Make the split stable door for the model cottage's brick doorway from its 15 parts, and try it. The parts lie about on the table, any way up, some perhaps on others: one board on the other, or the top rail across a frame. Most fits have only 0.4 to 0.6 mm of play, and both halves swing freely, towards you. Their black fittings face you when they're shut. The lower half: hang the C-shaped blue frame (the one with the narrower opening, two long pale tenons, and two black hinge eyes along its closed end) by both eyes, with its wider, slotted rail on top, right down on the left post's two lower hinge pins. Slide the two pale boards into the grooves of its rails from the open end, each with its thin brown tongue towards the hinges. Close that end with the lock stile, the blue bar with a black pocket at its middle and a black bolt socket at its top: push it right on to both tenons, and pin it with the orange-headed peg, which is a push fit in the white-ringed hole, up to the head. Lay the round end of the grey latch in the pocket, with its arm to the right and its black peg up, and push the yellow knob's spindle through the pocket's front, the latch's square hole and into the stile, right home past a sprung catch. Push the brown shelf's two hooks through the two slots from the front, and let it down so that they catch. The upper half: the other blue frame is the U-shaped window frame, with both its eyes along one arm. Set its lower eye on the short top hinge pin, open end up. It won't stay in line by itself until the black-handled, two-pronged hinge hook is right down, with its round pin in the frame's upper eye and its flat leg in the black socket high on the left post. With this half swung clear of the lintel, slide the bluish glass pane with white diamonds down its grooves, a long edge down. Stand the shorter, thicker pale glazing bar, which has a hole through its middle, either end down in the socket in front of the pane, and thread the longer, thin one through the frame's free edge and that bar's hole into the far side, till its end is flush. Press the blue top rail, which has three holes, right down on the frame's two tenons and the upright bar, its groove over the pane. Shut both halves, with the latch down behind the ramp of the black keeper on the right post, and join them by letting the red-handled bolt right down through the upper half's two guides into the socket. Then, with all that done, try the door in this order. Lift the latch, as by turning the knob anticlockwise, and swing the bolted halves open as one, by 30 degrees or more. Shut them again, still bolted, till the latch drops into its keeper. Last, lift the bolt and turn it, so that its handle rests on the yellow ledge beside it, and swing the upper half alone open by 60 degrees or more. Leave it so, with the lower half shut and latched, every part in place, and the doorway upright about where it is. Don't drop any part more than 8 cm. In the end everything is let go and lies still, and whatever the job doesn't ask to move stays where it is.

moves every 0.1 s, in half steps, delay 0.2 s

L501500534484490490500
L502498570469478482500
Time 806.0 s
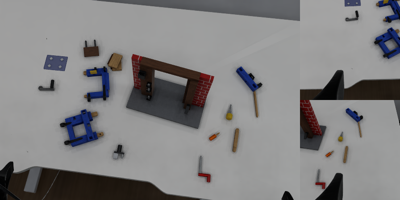C567 R571645262504561579599508488100 L419649280509568573599500488100

L515508605460468477500
L526518626463464479500
L544538625466468487460
L557552619471468492460
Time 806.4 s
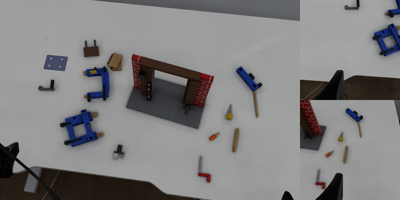C567 R571645262504561579599508488100 L420651291509580559599490499100

L567568602473472496460
L575578589475478497471
L580590570480482499484
L582598555482484500495
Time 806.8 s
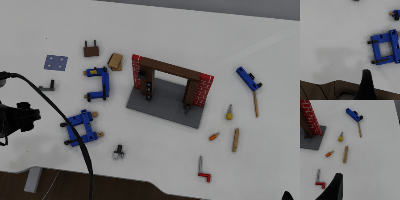C567 R571645262504561579599508488100 L430664310504592540597488519042

L582608537482486502500
L581608527482486502500
L574610512484488504500
L569610501484490504500
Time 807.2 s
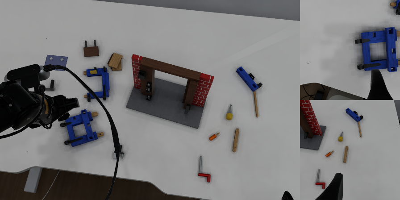C567 R571645262504561579599508488100 L442680316499596529596493527037

L556598494488492504500
L543584492490492501500
L526568498496494501500
L513558504
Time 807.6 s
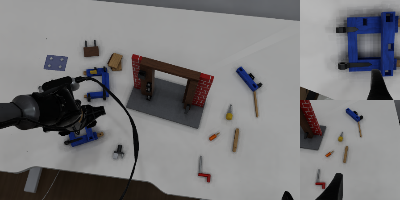C567 R571645262504561579599508488100 L453699315494598518595499532037

L505536507
L503518506
L498508502
L498504500
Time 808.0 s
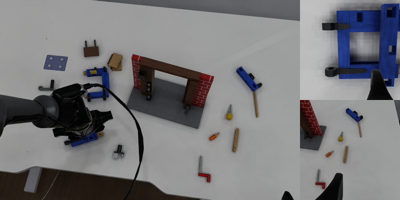C567 R571645262504561579599508488100 L454706316495598518594499533037

L496504501
L496504499
L498504500
hold
hold
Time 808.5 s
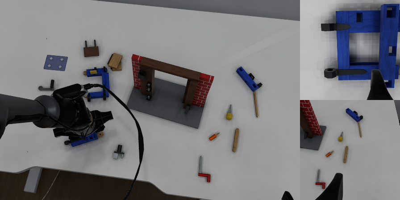C567 R571645262504561579599508488100 L454707316494598518594499534037

hold
hold
L498512502498502500500
L495524505496502503500
L495532507
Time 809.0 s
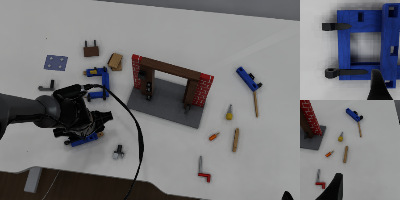C567 R571645262504561579599508488100 L454707315494598518594500534037

L497532508
L499528508
L501524508
L503514506
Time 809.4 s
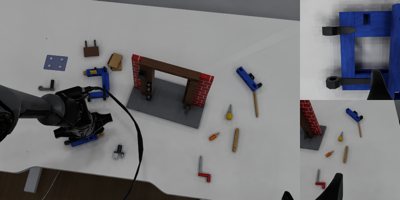C567 R571645262504561579599508488100 L453712316493598516594502533037

L503506504
L503500504500500500470
L502498502500500500470
L502498502500500500485
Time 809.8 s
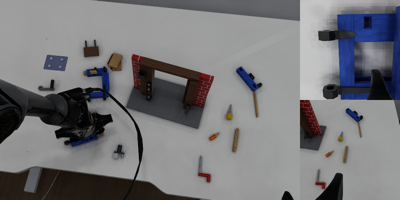C567 R571645262504561579599508488100 L453715317493598516594501533023

L500500500500500500493
L500500500500500500493
L500500500500500500493
hold
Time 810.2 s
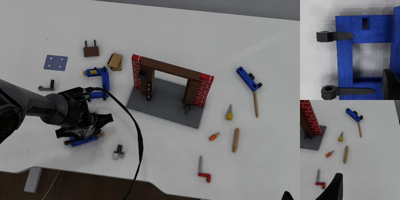C567 R571645262504561579599508488100 L453715317493598517594501533016

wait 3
L500476500
L500454500
L529456494498528500490
L561470486496554503490
L586488476496574503490
L593496471496582503490
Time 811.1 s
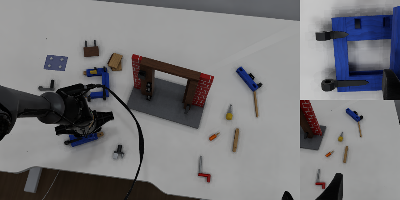C567 R571645262504561579599508488100 L457710317496599516598501521016

L590504465496584503490
L589506459496584503490
L588508453498584502490
L590508451498584500490
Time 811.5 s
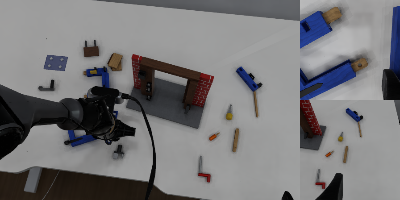C567 R571645262504561579599508488100 L473709313503599516597501474015

L589508445500584500490
L589506441500584500490
L588506435502584500490
L586506434504582497490
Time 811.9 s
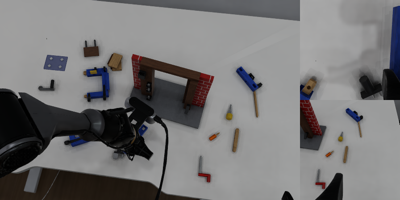C567 R571645262504561579599508488100 L487711306508599512578502437015

L565514445502564498490
L547522457502548498490
L527530476502526498490
L517534490502512498490
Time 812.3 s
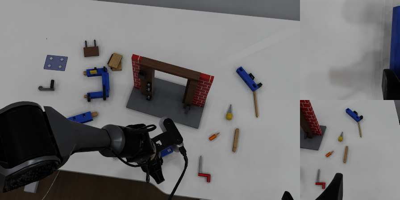C567 R571645262504561579599508488100 L500713296513599508542502409015

L512524496
L508510499
L508500499
L508498499
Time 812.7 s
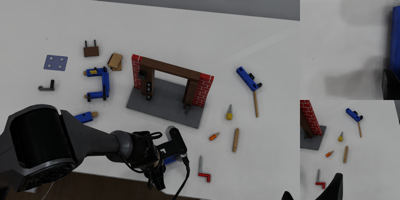C567 R571645262504561579599508488100 L501718294513599508538502407015

L506498499
L506498499
L506498499
L504498499
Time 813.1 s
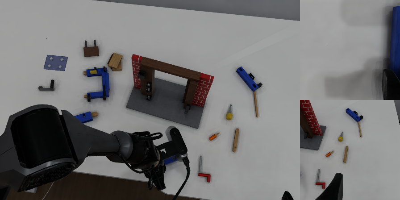C567 R571645262504561579599508488100 L502718294514599508538502407015

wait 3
L500504500498500498490
L502510500497502496490
L500510500
L496508501
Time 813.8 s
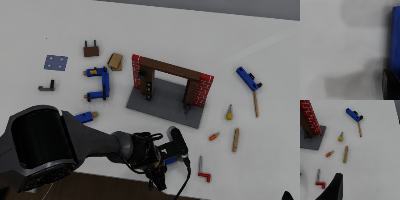C567 R571645262504561579599508488100 L503718294515598508537502407015

L492506499
L492504499
L490504499
L492504499
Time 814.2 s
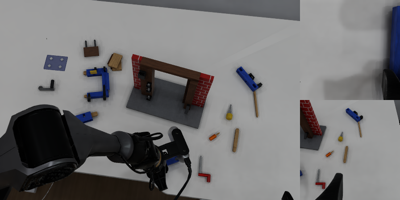C567 R571645262504561579599508488100 L503719294517598508536501407015

L492504497
L494504497
L494502499
L496502499
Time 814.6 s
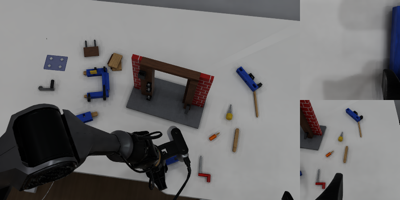C567 R571645262504561579599508488100 L503719294516598507537501407015

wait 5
L498502498500500500514
L498502498500500500512
L498500500500500500508
L504498501
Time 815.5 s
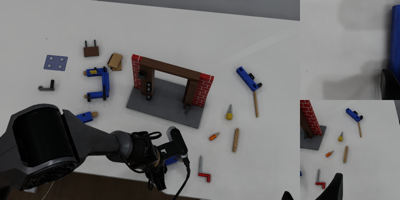C567 R571645262504561579599508488100 L502719294516598507537501407022

L504498501
L504498501
L500480502
L498460500
L496444499
L496436499
L495456497
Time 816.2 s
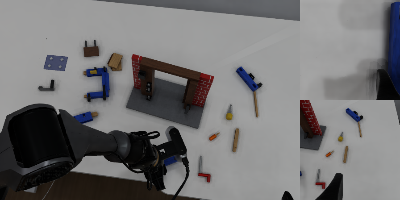C567 R571645262504561579599508488100 L502717294517598507537501407026

L495476497
L497488496
L499490496
L500490498
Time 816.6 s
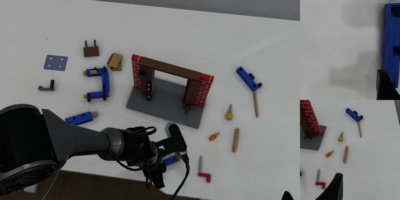C567 R571645262504561579599508488100 L501711294516598507537501407026

L500490498
L502494498
L502496498
hold
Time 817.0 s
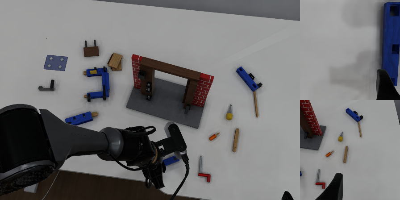C567 R571645262504561579599508488100 L501710294516598507537501407026

hold
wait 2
L474498528496478503500
L447498556493458505500
L416498576487436510500
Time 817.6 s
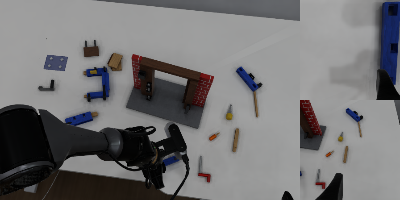C567 R571645262504561579599508488100 L501710294516598507537501407026

L398498583485424510500
L389496574483420510508
L386496566483418510508
L384496554481418509500
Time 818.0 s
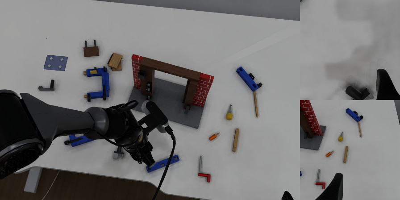C567 R571645262504561579599508488100 L488709306510599506565498424028

L383494546481418509500
L384494536481420509500
L385492528481418509500
L387492518481418507500
